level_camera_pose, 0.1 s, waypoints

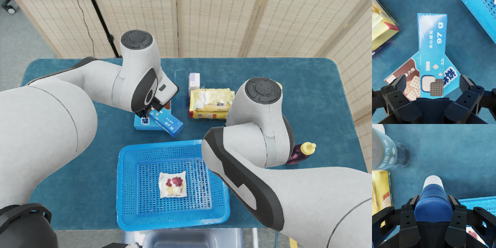R 153 703 216, 1 100 0, -2 0 -100, 44. L -104 715 344, 0 100 -1, -63 -1 -77, 85. Camera 854, 1 93 36, 100 -1 0
R538676304501600500498500400044 L474679336500600499437499423085

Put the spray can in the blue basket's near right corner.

R538664304500600500499500400005 L474679336500600499437500422085
